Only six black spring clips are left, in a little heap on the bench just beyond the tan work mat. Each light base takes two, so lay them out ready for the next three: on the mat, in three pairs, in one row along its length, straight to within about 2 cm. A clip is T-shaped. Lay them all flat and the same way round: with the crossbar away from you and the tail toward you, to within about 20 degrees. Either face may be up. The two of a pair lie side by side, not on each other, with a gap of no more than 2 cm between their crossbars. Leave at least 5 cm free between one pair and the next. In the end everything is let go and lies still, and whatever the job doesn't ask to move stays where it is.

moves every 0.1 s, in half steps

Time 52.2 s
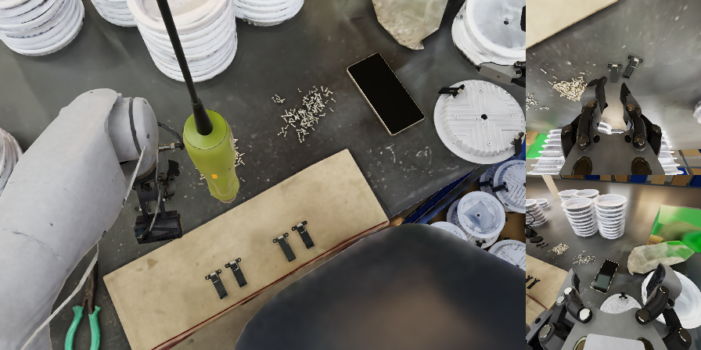C574 R586639343424523560562500578121e628684256 L455689301500600496401499483022e445584232

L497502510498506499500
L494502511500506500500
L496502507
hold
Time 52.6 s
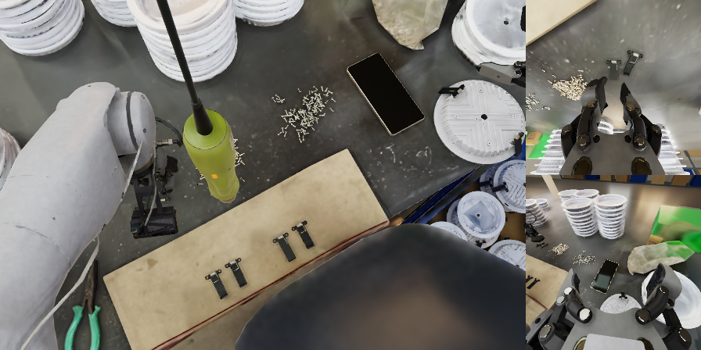C574 R586639343424523560562500578121e628684256 L454689303500600496401500486022e446585233

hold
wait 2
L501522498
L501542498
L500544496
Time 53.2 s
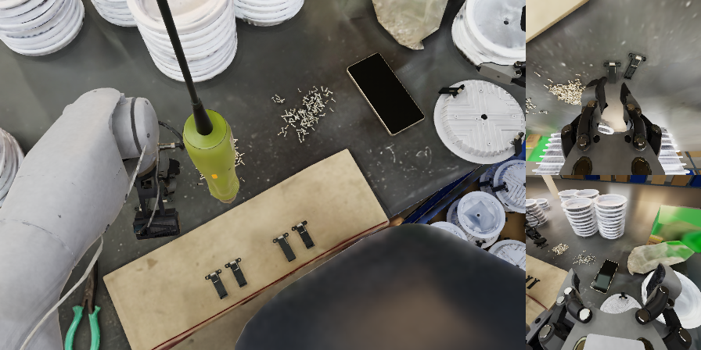C574 R586639343424523560562500578121e628684256 L454693303500600496401500486022e445587234

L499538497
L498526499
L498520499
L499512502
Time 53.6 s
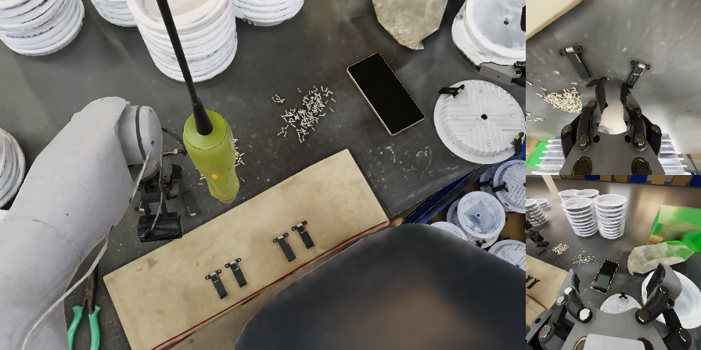C574 R586639343424523560562500578121e628684256 L454699302500600495401500486022e445590236

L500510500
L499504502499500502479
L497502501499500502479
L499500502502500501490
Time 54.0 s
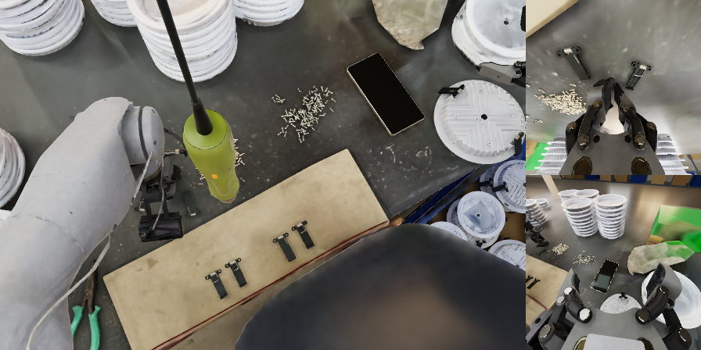C574 R586639343424523560562500578121e628684256 L454699302500600495401499487000e445591236

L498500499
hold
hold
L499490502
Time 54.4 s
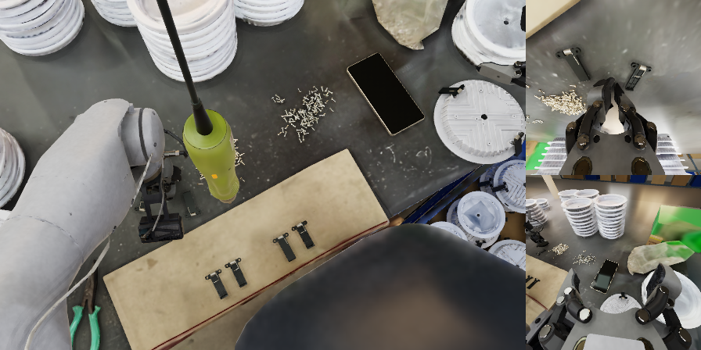C574 R586639343424523560562500578121e628684256 L454700302500600495401499487000e445590236

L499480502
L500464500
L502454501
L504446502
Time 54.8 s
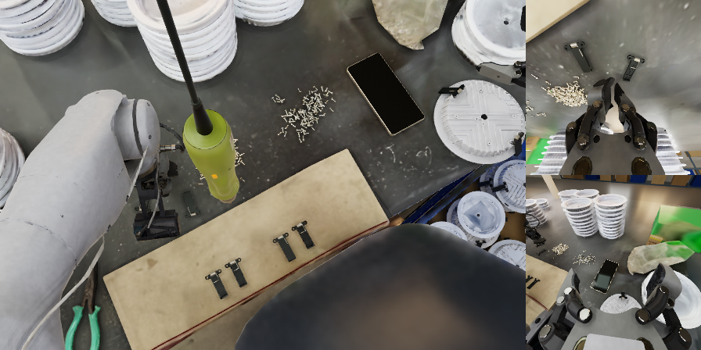C574 R586639343424523560562500578121e628684256 L454692302499600495401499486000e446587234

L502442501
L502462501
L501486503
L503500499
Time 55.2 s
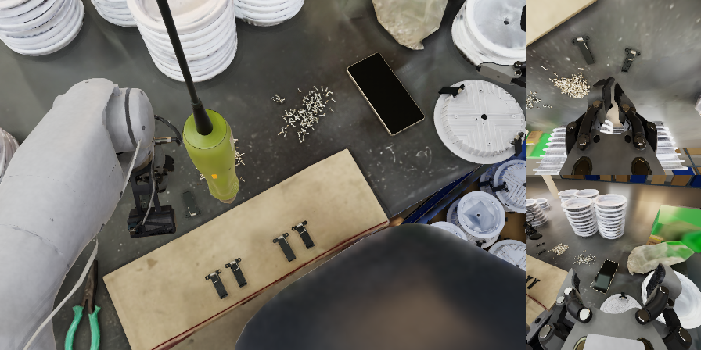C574 R586639343424523560562500578121e628684256 L453686302499600496401499486000e446584232

L503500499
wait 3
L484520487498516499521
L467540476498532499521
L460552472498534499516
L467552476498534499500
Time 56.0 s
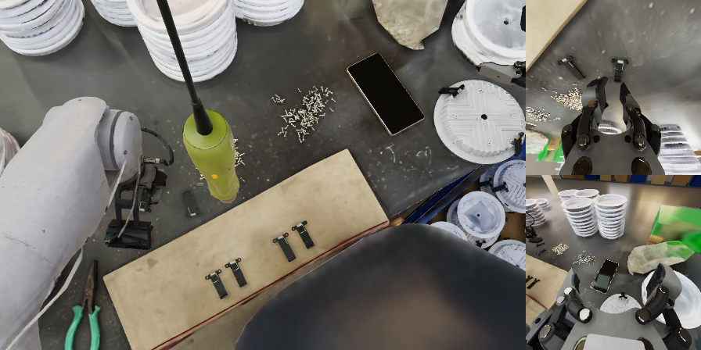C574 R586639343424523560562500578121e628684256 L448693299499600496400500509020e443586231

L482542486499520502500
L495532493
L501522498
L499518497
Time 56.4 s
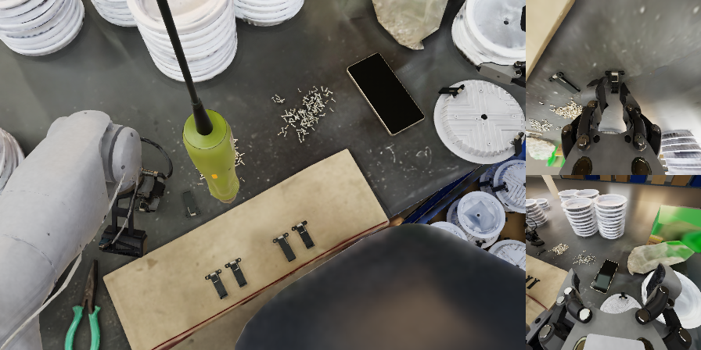C574 R586639343424523560562500578121e628684256 L447699297499600496401500514020e441588232

L498510499500500500480
L498504499500500500480
L498502499500500500488
L498502499500500500488
L498502499500500500488
L500490500
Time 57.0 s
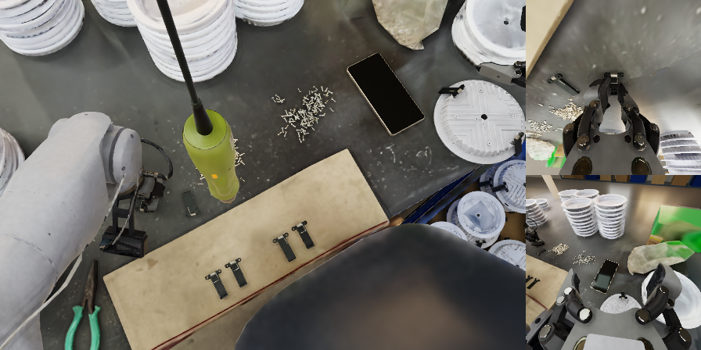C574 R586639343424523560562500578121e628684256 L447699297499600495401500514013e441588232

L500480500
L499464502
L501454503
L501444503
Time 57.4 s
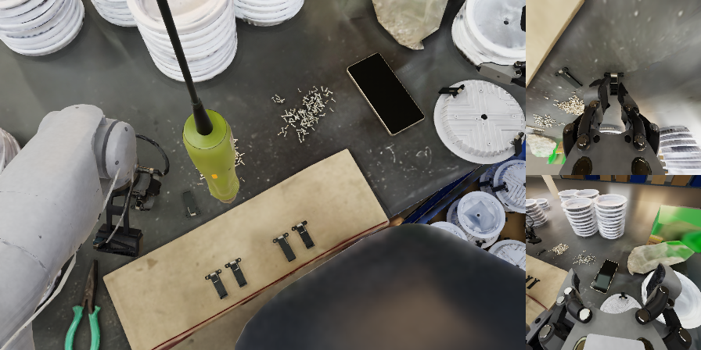C574 R586639343424523560562500578121e628684256 L447692297499600495401500514013e442585230

L501438503
L501460503
L503484504
hold
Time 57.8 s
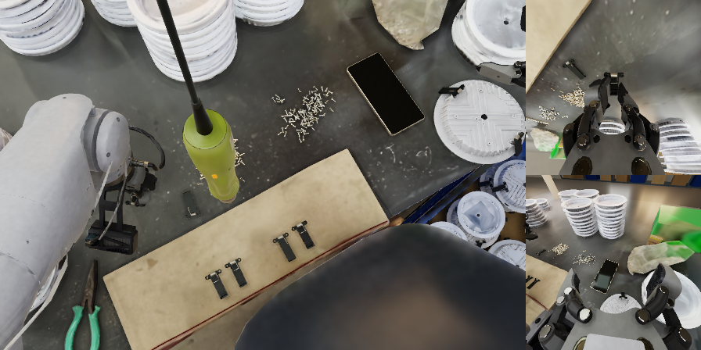C574 R586639343424523560562500578121e628684256 L447686297499600496401500514013e442583228

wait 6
L500500500500452500490
L500500500500404500490
L500500500500394500490
L499500502499396502490
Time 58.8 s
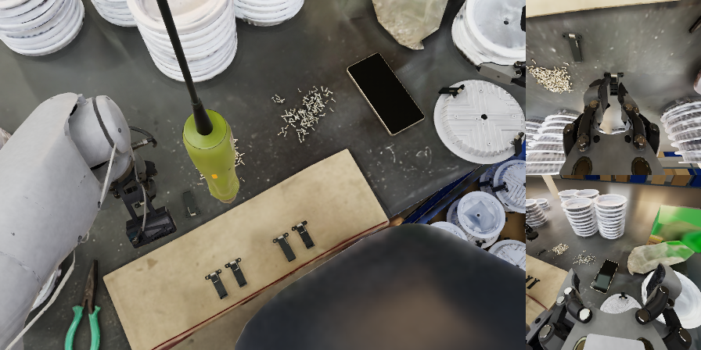C574 R586639343424523560562500578121e628684256 L447686298502600496414499449013e442583228

L501500503500396500490
L499502502500394500490
L500502500501394498490
L502502501501394498490
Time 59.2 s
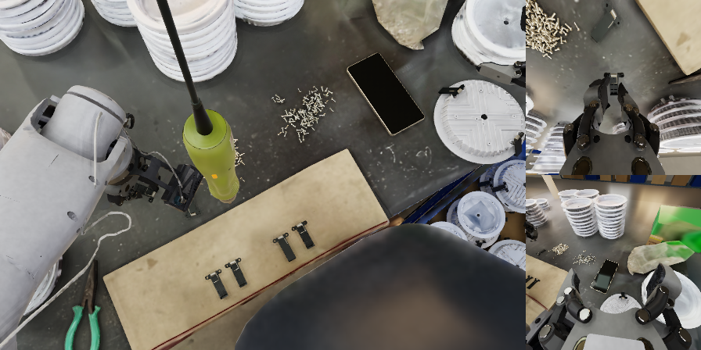C574 R586639343424523560562500578121e628684256 L447686298506600498467501405013e442584228

L492498498498380504490e624450531
L487498495497358505490e658456540
L480494499498340508490e667470543
L475492500497320510490e660482539
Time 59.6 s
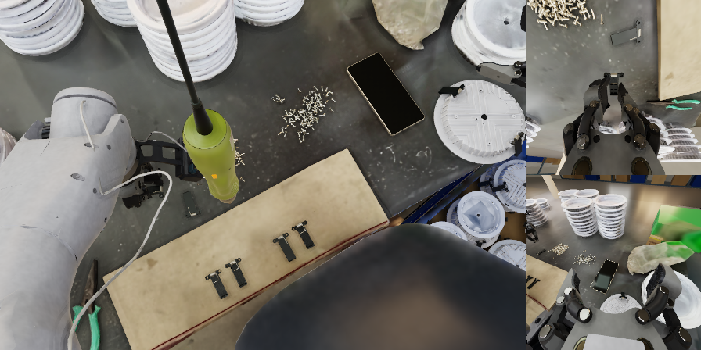C574 R586639343424523560562500578121e628684256 L449688298508600500517498401013e455579232

L474488502497304510490e631492530
L475486500496288507490e594494520
L480484496495272506490e556494509
L487484486493260501490e525494500
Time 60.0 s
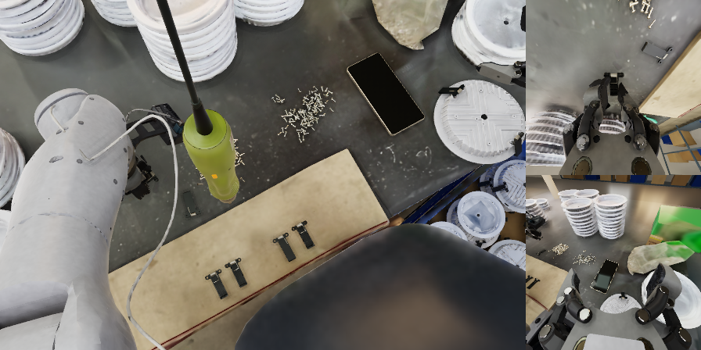C574 R586639343424523560562500578121e628684256 L445687302502600509571505430013e464577234

L504488446489292494490e513476480
L523494404486330488490
L535500385484380487490e502456454
L536502392489438492490e497456449
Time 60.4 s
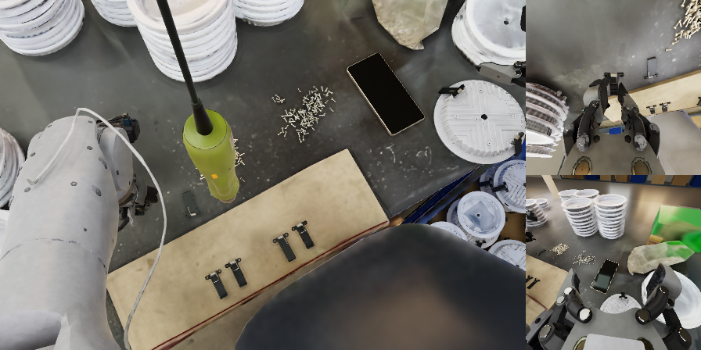C574 R586639343424523560562500578121e628684256 L447687288499600505600501508013e466572229

L528502417497478496490
L521502430501486498490
L511500454498490499490
L511500454498490499490
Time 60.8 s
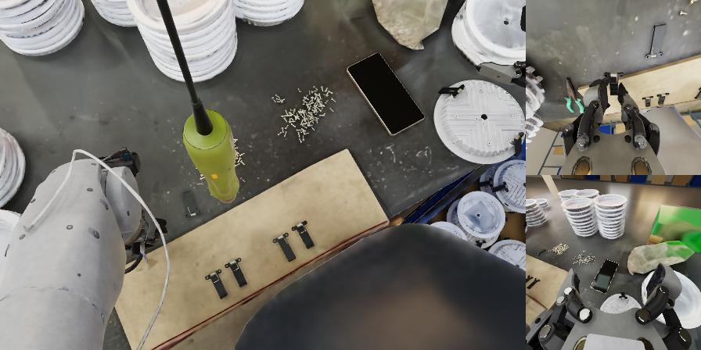C574 R586639343424523560562500578121e628684256 L451688275500600505598499519013e467566221

L515502440500486500490
L518504426499486502490e491474452
L511500454499492502490e486484466
L515502454501492498490
